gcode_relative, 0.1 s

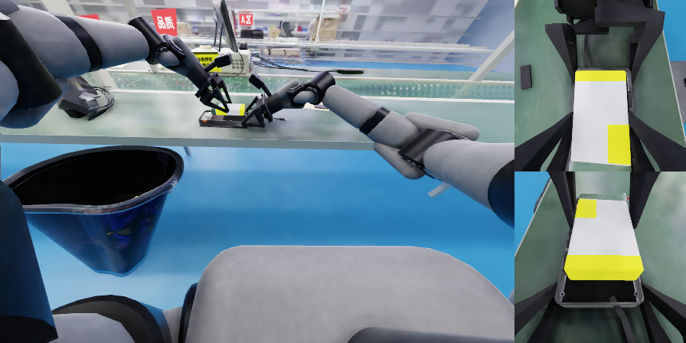R 568 95 17, 3 87 -50, 100 -3 1, 79. L 574 158 56, -2 -66 -75, -100 4 -1, 56. Base. Camera 64 61 250, 71 -2 -71, 0 -100 2

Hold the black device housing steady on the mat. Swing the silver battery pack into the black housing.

T1 G91 G1 X0.0 Y0.0 Z0.0 A0.0 B0.0 C0.0 S67.2
T2 G91 G1 X0.2 Y-0.3 Z-2.3 A0.0 B0.0 C0.0 S43.0
